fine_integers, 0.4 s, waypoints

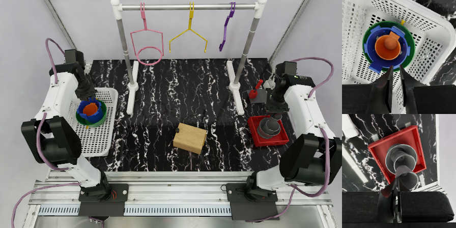R 292 -400 161, 29 -28 -92, -27 -94 20, 4. L 372 388 169, 39 23 -89, 43 -90 -4, 10. Camera -119 10 850, 51 2 -86, 0 -100 -2
29168,-40033,16069,28326,-3425,4799,367,37183,38778,16869,-28551,-6241,-6719,1009

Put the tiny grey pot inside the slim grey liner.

29068,-41130,15379,28439,-3238,4629,0,35800,37914,19517,-28518,-6189,-6740,1008
